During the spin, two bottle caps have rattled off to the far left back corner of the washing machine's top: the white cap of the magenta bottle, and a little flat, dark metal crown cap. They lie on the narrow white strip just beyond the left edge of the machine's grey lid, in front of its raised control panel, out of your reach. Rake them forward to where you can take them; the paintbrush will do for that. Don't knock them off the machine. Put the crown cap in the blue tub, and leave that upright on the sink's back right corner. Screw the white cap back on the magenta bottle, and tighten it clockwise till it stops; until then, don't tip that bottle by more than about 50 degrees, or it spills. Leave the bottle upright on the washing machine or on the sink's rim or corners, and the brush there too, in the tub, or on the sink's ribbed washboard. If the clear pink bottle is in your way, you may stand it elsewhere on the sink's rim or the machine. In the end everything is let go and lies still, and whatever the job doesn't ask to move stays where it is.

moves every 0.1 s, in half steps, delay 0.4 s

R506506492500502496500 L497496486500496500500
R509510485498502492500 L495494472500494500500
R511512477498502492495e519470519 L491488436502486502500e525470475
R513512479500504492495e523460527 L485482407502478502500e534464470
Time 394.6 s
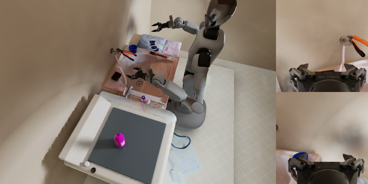C557 R530761635405530507508502600103e686765614 L474754477420527554556503583102e609761391

R522526461499504484490 L480478383500472502500
R529532450495506478493 L479472373502470502500
R533532438495506478489e519432549 L481474367504468502500e533480488
R537540434497506474492 L479474363502466502500e527470479
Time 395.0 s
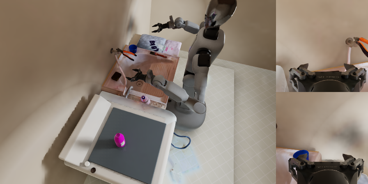C557 R532763633407534509511503599101e688763616 L472752468416526547550502587102e612759389

R540544428496506470487 L483482363500468500500
R538540428497506472491e473438558 L487482363502468502500
R536536430497506472487e459454550 L492488358502468502500e524482491
R538538432497506472491 L496490360502468500500e523468481
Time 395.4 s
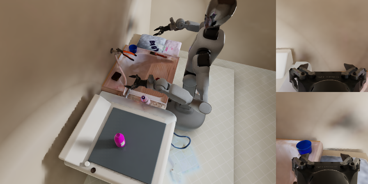C557 R538769624414549513518505598089e690754622 L468746441407524528529501596102e619757388

R534532432497506474487 L502496358500468500500
R532534428495508474491e425524518 L506500359500470502500
R530534430495508476488e421528512 L514508357502468500500e526480491
R532536432495506476491 L518508357502468500500e525470485
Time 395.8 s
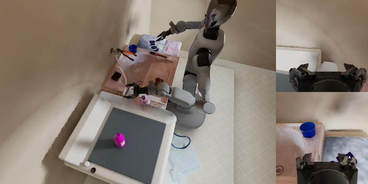C557 R547779611428567517526504597075e684745632 L465742413403523506506500600102e623754386

R529544434495506478488 L523512361498472498500
R523550439495506480492e411440551 L527518360500472498500
R520556459499502484492e432444542 L530522358500470500500
R513556479501502488495 L533522360500470500500e516480491
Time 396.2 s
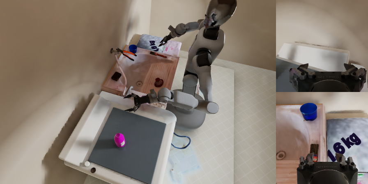C557 R556787598444581519534501594061e670749635 L467742384404522484483499599102e628751385

R507552482500502492495 L529518374502472500500e509474487
R501542490 L526516386500476498500
R504530494e494484508 L518512421500484500500
R504522496e493476512 L513508447500490500500
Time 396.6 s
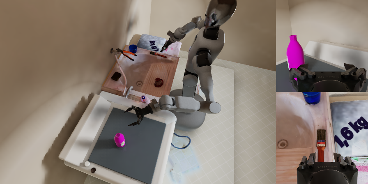C557 R561799586457588518538499593049e656745639 L473746352410522462461499592102e631750385

R498508504 L507504476
R500504502 L502500492e502488494
L500498500e502488494
hold
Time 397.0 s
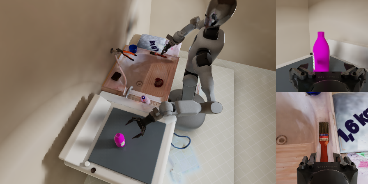C557 R561805584458589518538499593047e653746639 L476748336415522452451499587102e631747383

hold
hold
R494504502
R490508503
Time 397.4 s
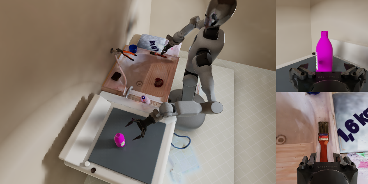C557 R561806585458589518538499593047e653745640 L477748334416522451450499586102e631746383

R492506502
R492508500e490484509
R488508501500498500500e487480511
R490506505
R492508502
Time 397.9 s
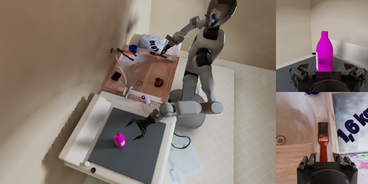C557 R560807585458589519538499592047e652745640 L477748334416522451450499586102e632746383

R492510500
R492508500e492490504
R496508500e494486506
R498508502
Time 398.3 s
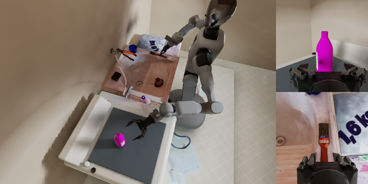C557 R558808586458589518538499593047e650743641 L477748334416522451450499586102e632746383

R500510502
R500510500
R502512500
R504514498e498488506
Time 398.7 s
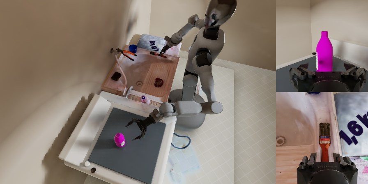C557 R557810585458589518537499593047e649742641 L477748334416522451450499586102e632746383

R502514498e496486506
R500510502
R502508502
R500500500
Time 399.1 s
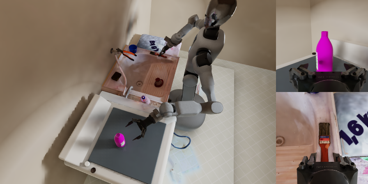C557 R557812586458589518537499593047e649742641 L477748334416522451450499586102e632746383

R500500500500500500500
hold
hold
hold
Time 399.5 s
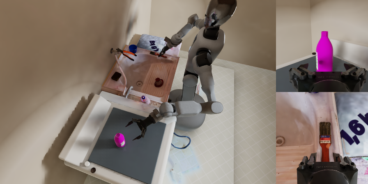C557 R557812585457588518537499593047e648741642 L477748334416522451450499586102e632746383

hold
R502500500500500500460 L485502491
R502498500500500500460 L473506481
R502500500500500500465 L448514465500500500489
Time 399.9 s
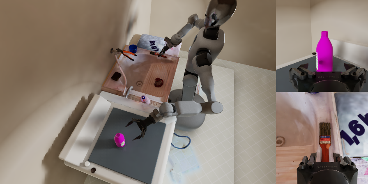C557 R556812586457588518537499593047e648741642 L477748334416522451450499586102e631746383

R500500500500500500478 L431520450500498500489
R500500500500500500478 L444520455500498498484
R500500500500500500478e490486507 L464520468502498498490
Re490486507 L483512483502498500460
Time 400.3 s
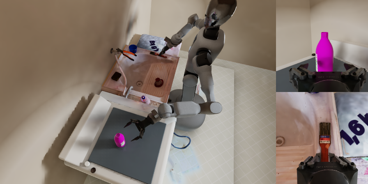C557 R556812586457588518537499593023e648740642 L471748331415522451450500587099e626744381

L496504494500500500464
L500504498500500500475
L500504498500500498487
L500502498500500498486
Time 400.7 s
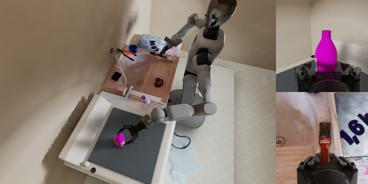C557 R556812586457588518537499593023e647740642 L462751324416522451449499586075e617741378

L500502498500500500486
hold
hold
hold
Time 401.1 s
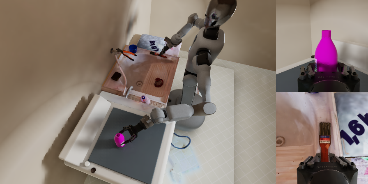C557 R556812586457588518537499593023e647739643 L462751325416522451449500586064e617741378

hold
R500488498 L502488500
R500474498 L502472502
R490444505 L503436522500504500490
R482420509498500504490 L498398546498508502490
R463410518496500508490 L489400599498518506490
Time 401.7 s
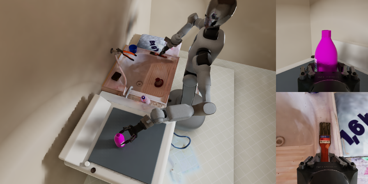C557 R557812585457588518537499593023e647739643 L462751324416522451449499586064e617741378

R453414527495498510490 L483430639498528506490
R444420535495500512490e509448516 L484456655498530504490e522484495
R440424541493502512490e509450514 L486456653498530504490e516476491
R438426543493500510490 L484456657498530504490
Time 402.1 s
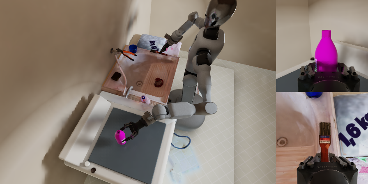C557 R556802586458589516537501593023e646735644 L464741330415525453452500588064e618740378

R438426545493500510490 L484458655498530504490
R440428541493502512490 L488462657498530504490
R442432541493502512490 L492466657500530504490e493468488
R458450530496500508490 L498466658500532504490e493462486
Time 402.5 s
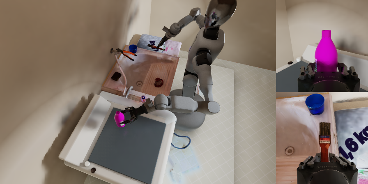C557 R546787591453588510536509593023e648726647 L461735359407524471470500595064e621737377

R471464524498502506490e496478504 L504466656498532504490
R485480511e498478504 L512470654498534504490
R493490510 L518474657500534504490
R496496504 L528482653500534502490
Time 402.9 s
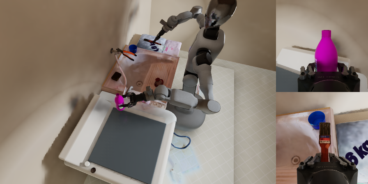C557 R536775598447585504534517592023e649722648 L460731389403524491491499600064e620734376

R498496502 L534482654500536502490e490474493
R498496502 L544488648500536502490e494472492
R498496502 L550488646500536504490
R498496500e498486502 L558490641500536504490
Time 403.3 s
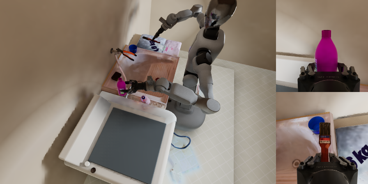C557 R533772599446584504535518592023e649719648 L463728420404524513514499599064e618731374

Re498484502 L564496643500536504490
L570500638500536504490
L575502636500536502490
L577502632500536502490
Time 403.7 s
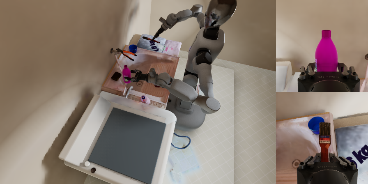C557 R533772600445584504535518592023e649719648 L472727449410524537538499592064e617727373

L581504634500538502490
L583508630502538502490
L585510628502536502490
Re498484502 L589516623500536502490
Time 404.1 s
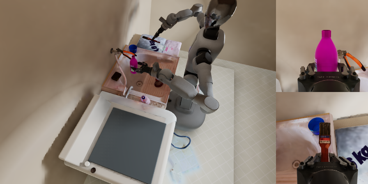C557 R533771600445584504535518592023e649718649 L486729476422523558560499580064e613724373

Re498484502 L593518621500536502490
L596526613502536500490
L600530609502536500490
L604538603500534500490
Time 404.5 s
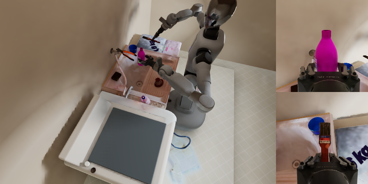C557 R533771599445584504535518592023e649717649 L505733505442523578581500559064e602718372

L607540598502532502490
L611546590502532500490
L615552584500532498490
L614556580500530500490
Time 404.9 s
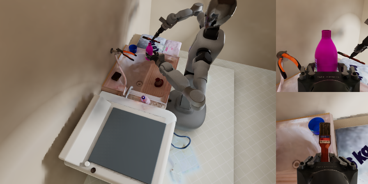C557 R533771600445584504535518592023e649716649 L524741527464523590593500537064e585708376

L616558576502530500490e375466601
Re498486502 L614560572502530498490e380482615
Re498486502 L612562570500528498490
L612560570502528498490
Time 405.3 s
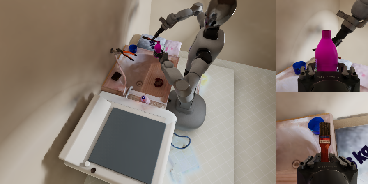C557 R533771600445584504535518592023e649715649 L544751543482523596598501519064e566700386

L614556572504530500490
L604560569502526500490
L596562565502524498490e448540645
L577566550502516498490e465536634
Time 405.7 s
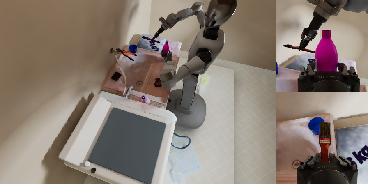C557 R533771600445584504535518592023e649714649 L567765558502523597600500498064e542698410

L556578533502510500490
L535564516
L519542511e495518558
L508512508e496494544
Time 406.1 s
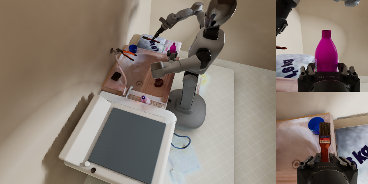C557 R533771600445584504535518592023e649714649 L588778571520523595598500480064e529707437

Re498490500 L506498504
Re498490500 L500490504
L502490504
L504490504
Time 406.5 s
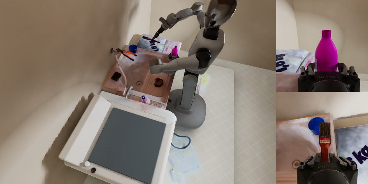C557 R533771600445584504535518592023e649713649 L595791574522523595597500477064e527715451

L504490504
L504492502
L502492502
L502494502
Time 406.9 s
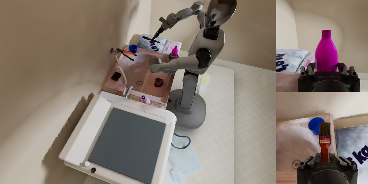C557 R533771600445584504535518592023e649713649 L595791574522523595597500477064e527714453

hold
hold
hold
hold
L500506500
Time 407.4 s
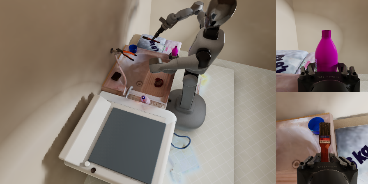C557 R533771600445584504535518592023e649712649 L595790575523522595597500477064e527714453

L500510500
L500514500e499494524
L500516498e498490528
L498516498
L496516498
L500500500500500500490
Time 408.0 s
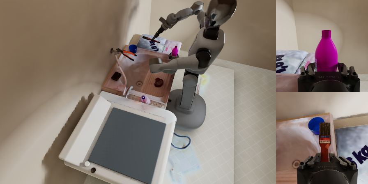C557 R533771600445584504535518592023e649712649 L595791575523521595597500477064e527714454

hold
hold
hold
L500504500
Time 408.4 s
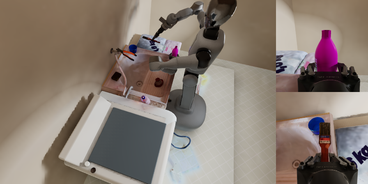C557 R533771600445584504535518592023e649712649 L596791575523520595597499476064e527713457

L500506500
L498506500500500500528
L498506500500500500528
L500508498500500500523
L500508498498500500507
L500510498e500496508
L500506498
L498504498
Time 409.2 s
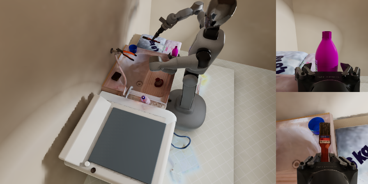C557 R533771600445584504535518592023e649712649 L596791575523520595597499476087e527714457

L496502500
L493498484
L490494468
L486486435
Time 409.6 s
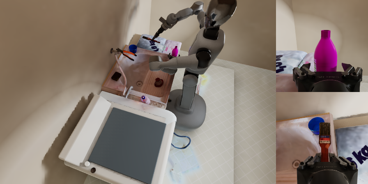C557 R533771600445584504535518592023e649712649 L596792575524520595597499476091e527713458

L479478407
R493500486498500500490 L454468398499488482495
R488500471496502500490 L439458401498478468495e543472337
R482498455494502498490 L432456420498472460489e557484337
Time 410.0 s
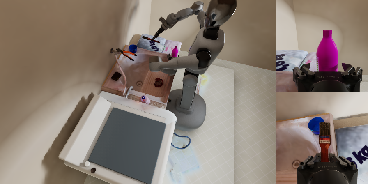C557 R533771600445584504535518592023e649712649 L594791570523520595597500477091e527711452

R477496447494502498490 L427454440500466456491
R468494428492504500490 L429452448502468456487
R461494408490506501490 L429454444500468454490e589486373
R456494394488504501490 L427454444500468454487e617498360
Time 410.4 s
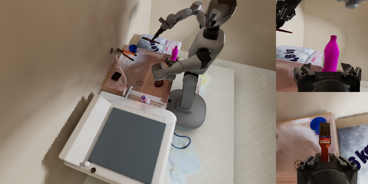C557 R531771594446584502536521591023e643713648 L580783548513518597597480491085e535703423

R456492392486504501490 L425448448502466456491
R456492394486506501490 L425450450502468458487
R456494394488506501490 L429450448502468456490
R458496394488504501490 L427450448502466456486
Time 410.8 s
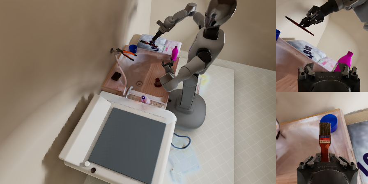C557 R525771580446584500540526588023e629715646 L565776538497518598587451511072e550700400

R458496398488504501490 L425446450504466456491
R468498420490504499490 L416446456504468458487e604558488
R475498437492504498490 L412454461500468458491
R479498453494504500490e463490474 L414482507498478472492
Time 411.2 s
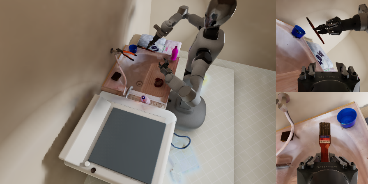C557 R515769555445583493544536582023e607718637 L547767524478525594555423533055e585708376

R484500459496502500490e469486478 L419502552499488486495
R491500480 L446522547498496492500
R496500492 L472522530
L489516515
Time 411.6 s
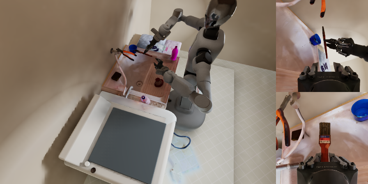C557 R510768541445583489547541578023e595720629 L528759519465531588521411540042e598715374

L500510504
L502504500
L502504500
L502504500
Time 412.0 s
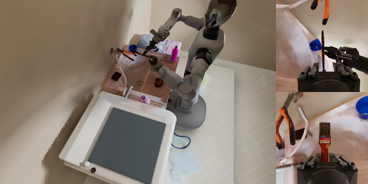C557 R508768539445583489547541578023e593718627 L521761526464532588518410540040e576701379

L502504500
hold
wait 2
L494504508
L489508517500498498500
